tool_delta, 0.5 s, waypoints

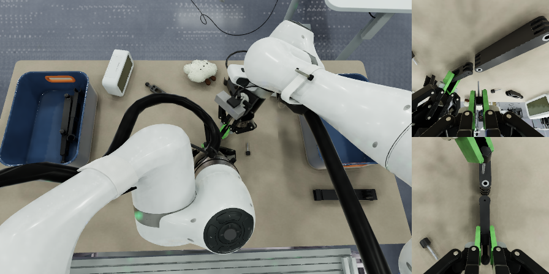R 77 693 258, -45 76 -47, -71 1 70, 14. L 21 621 185, -4 83 56, -99 2 -11, 12. Camera 717, 3 94 33, 100 -3 0

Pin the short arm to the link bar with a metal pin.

R500500500500500500486 L503502512498498504488
